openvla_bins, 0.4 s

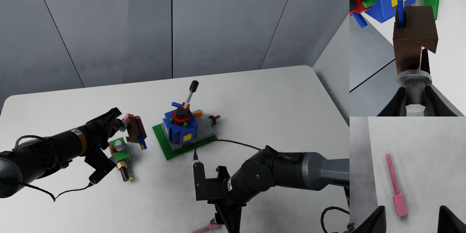R 97 233 600, -28 63 73, -4 -76 65, 43. L -150 24 626, 40 -23 89, -66 61 45, 17. Camera 710, 0 -55 -83

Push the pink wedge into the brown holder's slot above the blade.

138 136 128 137 117 109 113 128 128 128 128 128 128 0
